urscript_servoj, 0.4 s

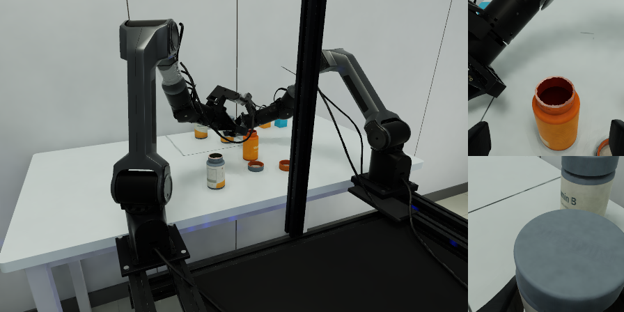R joints 7 136 -82 -73 -46 41, 524 -93 48, 51 75 -42, 82 -57 0, 50. L joints -30 109 -55 68 -37 -35, 333 -34 126, 28 -83 -48, -96 -28 -9, 83. Camera -546 377 446, 83 -39 -40, -42 -91 0
servoj([0.1146, 2.3770, -1.4384, -1.2684, -0.8052, 0.7173]) # right
rq_move(127) # right
servoj([-0.5170, 1.9080, -0.9578, 1.1859, -0.6499, -0.6054]) # left
rq_move(44) # left

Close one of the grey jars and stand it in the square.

rq_move(144) # right
servoj([-0.5289, 1.9433, -0.9858, 1.1998, -0.6546, -0.6968]) # left
rq_move(41) # left
